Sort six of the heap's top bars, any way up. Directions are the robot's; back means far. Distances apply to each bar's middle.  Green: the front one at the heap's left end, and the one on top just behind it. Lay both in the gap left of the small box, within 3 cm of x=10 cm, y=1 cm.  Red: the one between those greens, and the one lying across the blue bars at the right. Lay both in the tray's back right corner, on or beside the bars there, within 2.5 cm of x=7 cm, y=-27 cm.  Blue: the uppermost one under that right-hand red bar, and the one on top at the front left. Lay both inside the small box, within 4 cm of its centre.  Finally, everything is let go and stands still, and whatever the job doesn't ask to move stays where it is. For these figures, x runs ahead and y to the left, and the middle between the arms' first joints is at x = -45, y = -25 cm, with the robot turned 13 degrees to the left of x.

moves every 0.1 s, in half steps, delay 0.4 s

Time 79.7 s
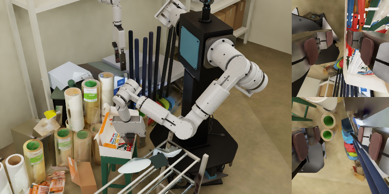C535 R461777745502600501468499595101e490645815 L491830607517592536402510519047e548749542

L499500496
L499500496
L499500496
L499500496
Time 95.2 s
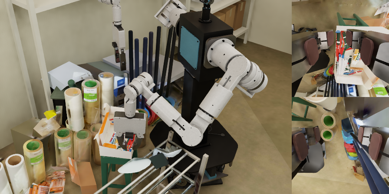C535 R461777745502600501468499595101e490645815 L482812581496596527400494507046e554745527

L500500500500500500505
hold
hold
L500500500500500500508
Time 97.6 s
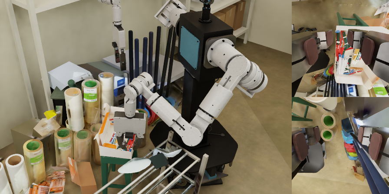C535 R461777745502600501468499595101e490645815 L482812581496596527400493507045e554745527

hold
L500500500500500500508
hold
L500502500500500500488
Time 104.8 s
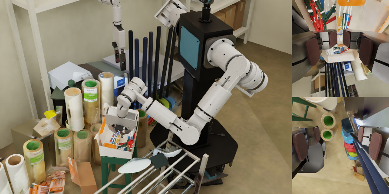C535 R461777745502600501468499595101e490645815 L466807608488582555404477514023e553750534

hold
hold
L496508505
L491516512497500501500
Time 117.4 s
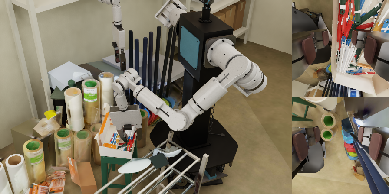C535 R461777745502600501468499595101e490645815 L485826614513595528401512505067e541744550

hold
hold
hold
hold
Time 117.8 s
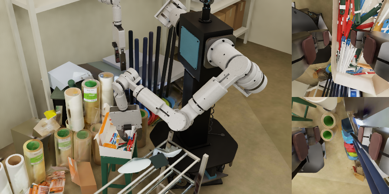C535 R461777745502600501468499595101e490645815 L485826614513595528401512505066e541744550

L500500500500500500507
hold
hold
L500500500500500500506
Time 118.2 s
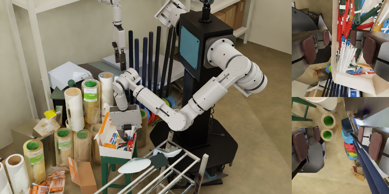C535 R461777745502600501468499595101e490645815 L485826614513595528401512505068e541744550

hold
hold
hold
L500500500500500500505
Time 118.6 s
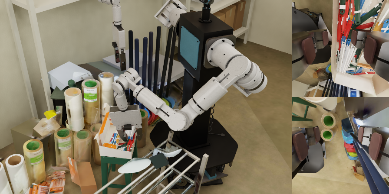C535 R461777745502600501468499595101e490645815 L485826614513595528401512505070e541744550

hold
hold
L501500498500500500507
hold
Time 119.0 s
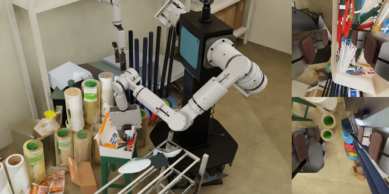C535 R461777745502600501468499595101e490645815 L485825614513595528401512505069e541743550

hold
L500500500500500500507
hold
hold
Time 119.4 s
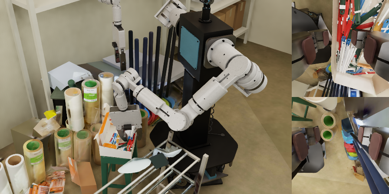C535 R461777745502600501468499595101e490645815 L485825614513595528401512505066e541743550

L500502500500500500505
hold
hold
hold
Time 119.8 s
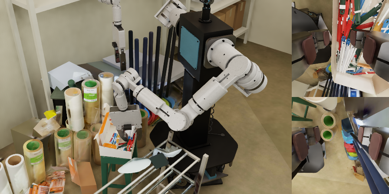C535 R461777745502600501468499595101e490645815 L485825614513595528401512505066e541743550

L500500500500500500506
hold
L497500501
L497502503500500500508
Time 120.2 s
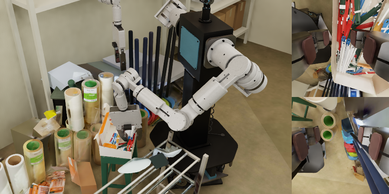C535 R461777745502600501468499595101e490645815 L485825614513595528401512505068e541743550

L497504501
L497504501
L497502501500500500507
L497502503
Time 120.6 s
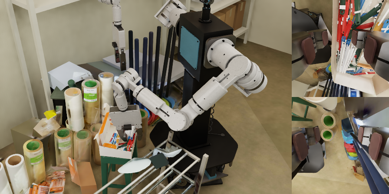C535 R461777745502600501468499595101e490645815 L485826614513595528401512505070e541743550

L497504503
L497504501500500500505
L496502501
hold
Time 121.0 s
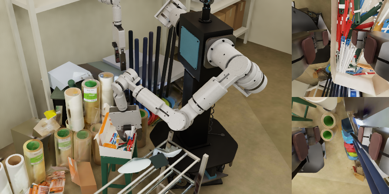C535 R461777745502600501468499595101e490645815 L484826614514595528401513505068e541743550

L497502501
L497504501500500500506
L498504499
L498504499
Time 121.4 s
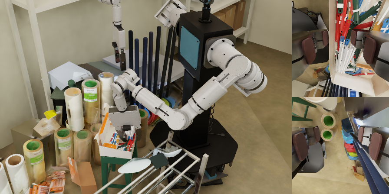C535 R461777745502600501468499595101e490645815 L484827615514595528401513505066e541743551

L497504501
L498504499500500500505
L500504500500500500505e499496491
hold
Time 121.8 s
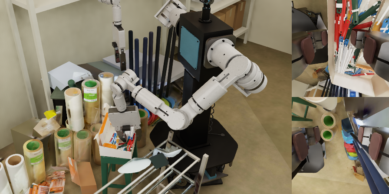C535 R461777745502600501468499595101e490645815 L483828615514595528401513505067e540743551

L499502497
L498504499
L500502500500500500505
L500502500
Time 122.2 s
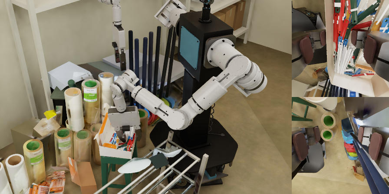C535 R461777745502600501468499595101e490645815 L483828615513595528401512506068e540743551

L500504500
hold
L500504500500500500506
L500504500
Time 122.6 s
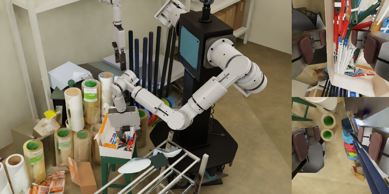C535 R461777745502600501468499595101e490645815 L483829615513595528401512506069e540742551

hold
hold
hold
hold
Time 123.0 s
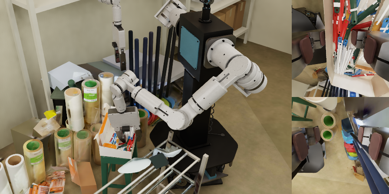C535 R461777745502600501468499595101e490645815 L482829615513595528401512506070e540743551

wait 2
L500498500
L502496501
hold
L501500498
L499500496
L502498494
L502498494
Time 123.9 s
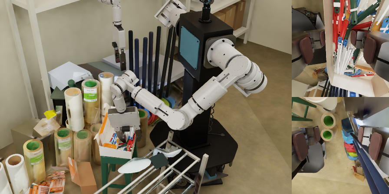C535 R461777745502600501468499595101e490645815 L482829615513595528401512506069e540743550

L500500494
L499500496
L499498496
L502500494
L502500494
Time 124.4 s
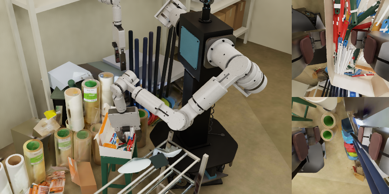C535 R461777745502600501468499595101e490645815 L482829615513595528401512506069e541743550

L500500500
L500500500
L503498499
hold
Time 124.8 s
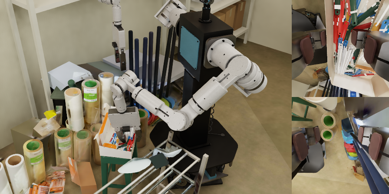C535 R461777745502600501468499595101e490645815 L482828614513595528401511506069e541743549

hold
hold
hold
L502498501
L502496501
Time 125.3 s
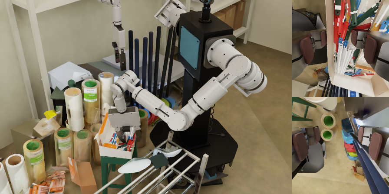C535 R461777745502600501468499595101e490645815 L483828614513595528401511506069e541743549

L501498498
L499500496
L501500496
L501500496
L499500496
L500500494
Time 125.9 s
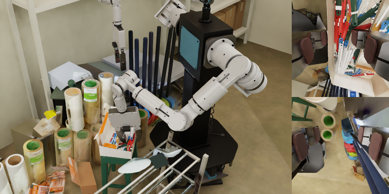C535 R461777745502600501468499595101e490645815 L483828614513595528401511506069e541743549

L501500496
L501500496
L499502496
L499502496
